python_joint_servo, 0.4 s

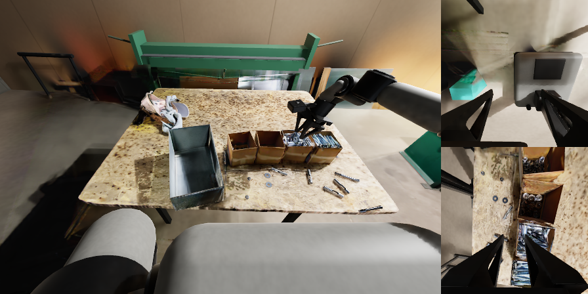R joints -36 67 -26 -114 1 21 -87, 500 -238 191, -6 31 -95, 99 10 -3, 37. L joints 41 16 3 -89 -1 37 -6, 167 234 -341, 14 0 -99, 0 -100 0, 89. Torso joints 706. Base. Camera 63 60 564, 70 -1 -71, -1 -100 0
right.servo_j([-0.629, 1.163, -0.457, -1.985, 0.010, 0.361, -1.522])
right.gripper.move(0.037)
left.servo_j([0.721, 0.287, 0.061, -1.558, -0.010, 0.643, -0.099])
left.gripper.move(0.089)
torso.move(0.706)
base.move(0.000, 0.000, 0.000)

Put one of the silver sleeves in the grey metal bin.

right.servo_j([-0.605, 1.242, -0.457, -2.031, 0.065, 0.428, -1.441])
right.gripper.move(0.038)
base.move(0.001, 0.001, 0.002)
